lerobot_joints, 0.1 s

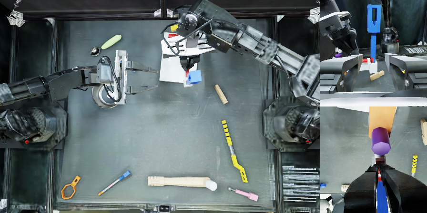R joints -32 20 -19 14 96 54, 174 -72 198, -27 0 -96, 9 -100 -3, 0. L joints 31 -2 46 -138 54 155, 129 25 236, -5 -100 1, -100 4 -6, 34. Camera 1 -7 855, 8 2 -100, 0 -100 -2
{"right_j1.pos": -31.5, "right_j2.pos": 20.4, "right_j3.pos": -19.5, "right_j4.pos": 14.4, "right_j5.pos": 96.4, "right_j6.pos": 53.8, "right_grip.pos": 0, "left_j1.pos": 31.4, "left_j2.pos": -1.6, "left_j3.pos": 46.0, "left_j4.pos": -137.5, "left_j5.pos": 53.8, "left_j6.pos": 154.5, "left_grip.pos": 55}

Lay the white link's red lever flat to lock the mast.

{"right_j1.pos": -31.6, "right_j2.pos": 20.5, "right_j3.pos": -22.1, "right_j4.pos": 14.4, "right_j5.pos": 99.5, "right_j6.pos": 54.3, "right_grip.pos": 0, "left_j1.pos": 31.4, "left_j2.pos": -1.6, "left_j3.pos": 46.0, "left_j4.pos": -137.5, "left_j5.pos": 53.8, "left_j6.pos": 154.5, "left_grip.pos": 55}
